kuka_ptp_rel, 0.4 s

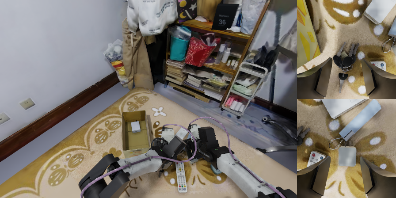R joints 11 70 36 -18 -5 -7, 282 -166 84, 59 19 -78, 34 -94 2, 61. L joints -52 93 53 -17 -29 -36, 278 -17 79, 69 -8 -72, -11 -99 0, 61. Camera -91 64 866, 70 0 -72, -1 -100 -1

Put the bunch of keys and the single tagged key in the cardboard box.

R: GRIP(61.6)
L: PTP_REL {A1 0.07, A2 0.04, A3 0.20, A4 -0.23, A5 0.31, A6 0.24}
L: GRIP(61.8)
